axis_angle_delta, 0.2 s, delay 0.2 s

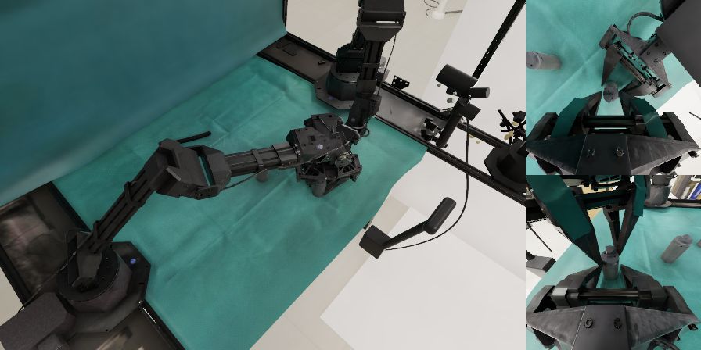R -190 -77 24, -13 93 -34, 99 14 0, 42. L -192 -74 65, 22 -22 -95, -64 -77 3, 37. Camera -445 408 775, 42 -44 -80, -73 -69 0

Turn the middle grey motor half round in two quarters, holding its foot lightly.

right position: 0.6 -1.0 0.4; rotation: -0.85 0.52 0.08 1.1; gripper: 5.4
left position: 0.0 0.3 1.3; rotation: -0.44 0.17 -0.88 2.5; gripper: 5.2
